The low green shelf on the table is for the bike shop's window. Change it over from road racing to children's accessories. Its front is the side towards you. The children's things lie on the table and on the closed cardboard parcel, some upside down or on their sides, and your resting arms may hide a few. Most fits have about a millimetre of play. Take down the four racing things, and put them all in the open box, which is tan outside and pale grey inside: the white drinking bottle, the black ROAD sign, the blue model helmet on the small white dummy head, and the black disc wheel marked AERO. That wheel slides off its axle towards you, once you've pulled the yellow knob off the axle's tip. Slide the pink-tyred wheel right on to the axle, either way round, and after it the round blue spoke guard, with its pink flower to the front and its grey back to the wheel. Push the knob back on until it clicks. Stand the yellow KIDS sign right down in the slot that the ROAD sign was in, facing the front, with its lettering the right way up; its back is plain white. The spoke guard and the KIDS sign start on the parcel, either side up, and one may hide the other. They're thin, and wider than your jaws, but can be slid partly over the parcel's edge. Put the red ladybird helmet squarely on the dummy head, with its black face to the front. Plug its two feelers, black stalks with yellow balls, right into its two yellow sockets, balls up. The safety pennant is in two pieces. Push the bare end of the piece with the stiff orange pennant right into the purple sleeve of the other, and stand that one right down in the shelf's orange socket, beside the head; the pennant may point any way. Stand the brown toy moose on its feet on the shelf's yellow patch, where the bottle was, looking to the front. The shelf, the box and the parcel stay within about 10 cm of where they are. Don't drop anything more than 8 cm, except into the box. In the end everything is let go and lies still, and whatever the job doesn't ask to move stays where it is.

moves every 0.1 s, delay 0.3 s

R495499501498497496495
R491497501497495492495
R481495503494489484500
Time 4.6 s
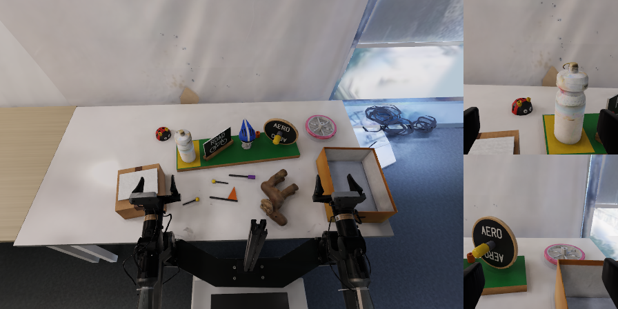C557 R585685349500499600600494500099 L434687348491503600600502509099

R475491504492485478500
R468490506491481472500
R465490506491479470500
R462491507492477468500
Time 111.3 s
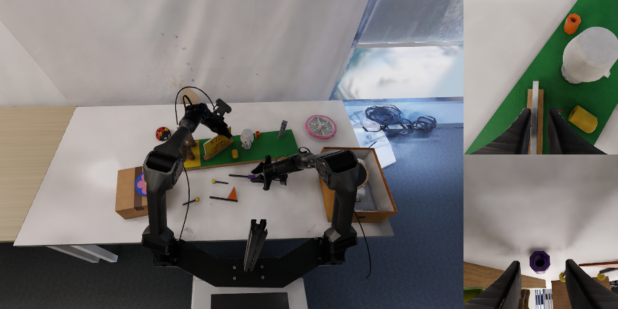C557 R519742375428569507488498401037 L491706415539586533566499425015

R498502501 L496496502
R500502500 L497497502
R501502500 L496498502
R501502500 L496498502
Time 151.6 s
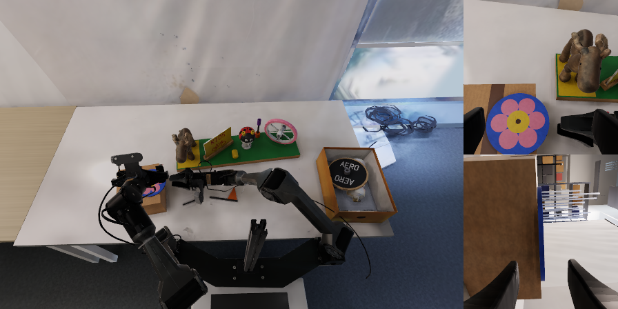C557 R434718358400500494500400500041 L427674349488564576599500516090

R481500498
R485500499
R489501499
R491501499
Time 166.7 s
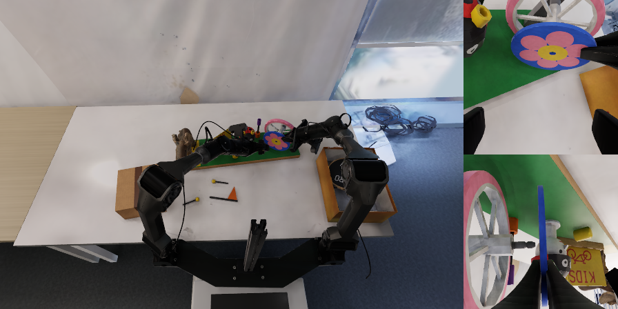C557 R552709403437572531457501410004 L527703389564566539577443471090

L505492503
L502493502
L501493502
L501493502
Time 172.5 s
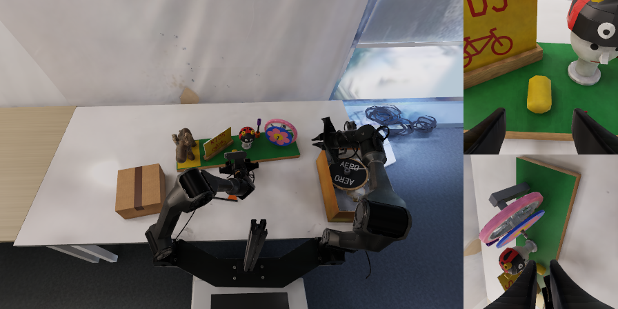C557 R578686383466578553533563429011 L502727393487551585599498516055

R519492463514479467500 L502505502
R518492463513480466500 L502505502
R517494463511481465500 L502505502
R515495464510482465500 L501504502
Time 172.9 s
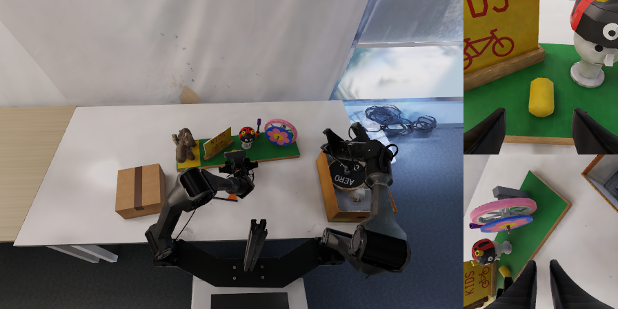C557 R583681373478575562568557454011 L502728393487551585599499516055

R515496464508484465500 L501502501
R513497468506487468500
R511498472505489472500
R509501478503492478500
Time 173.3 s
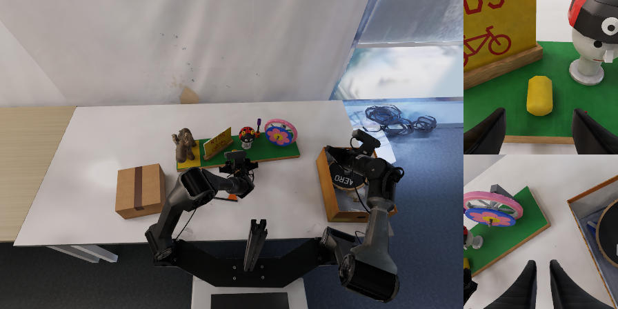C557 R588676363493570571592532478011 L502729394488551585599499514055

R507502482501494482500
R504503486500496487500
R504505489499498490500
R503507492499499494500
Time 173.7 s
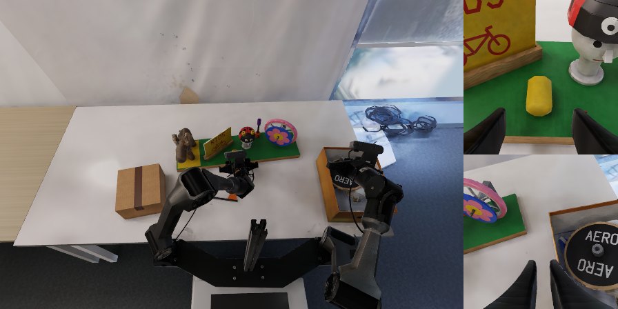C557 R591673356504563577599506490011 L502729394488551585599499514055

R502507494498499497500
R502506496
R500505496
R499506496
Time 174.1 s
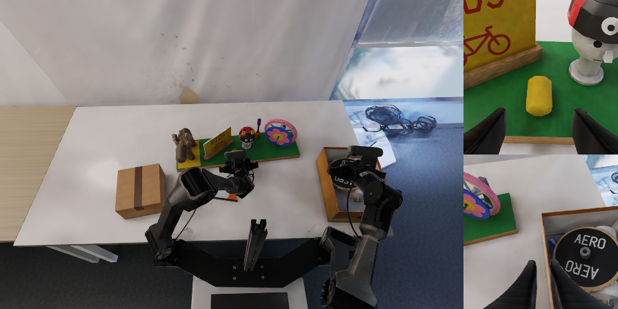C557 R592673354507563577600500491011 L502729394488551585599499515055

R499505497
R500504498
R500502499
hold
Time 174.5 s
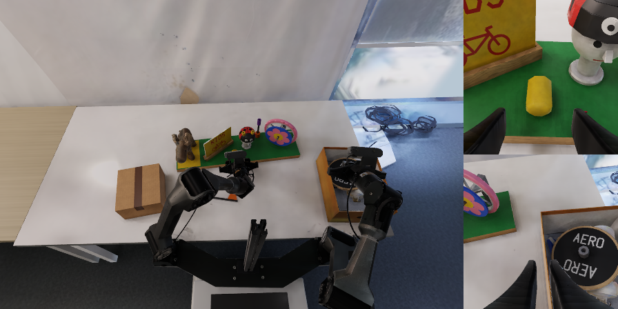C557 R592674354507564577600500492011 L502729394488551585599499515055

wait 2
L499504508
L498508515
L497511519
L497512520
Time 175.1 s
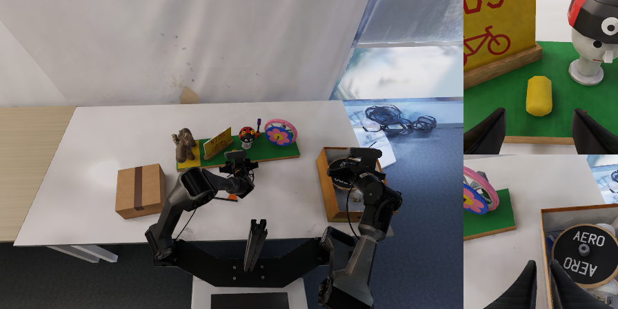C557 R592674353507564576600499492011 L502729394488551585599499515055

L498509517
L499507514
L500505510499501500500
L500504508
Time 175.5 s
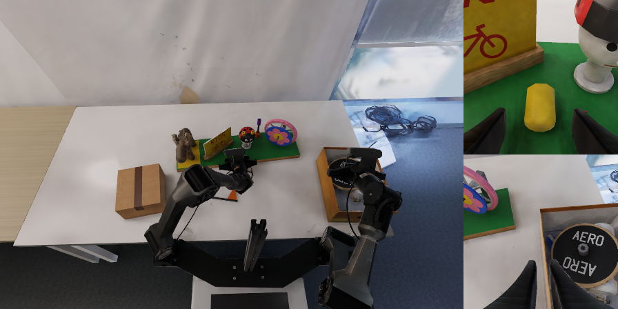C557 R592674353507564576600499492011 L501733400488551585599499515055

L500502505
L500501502
hold
hold
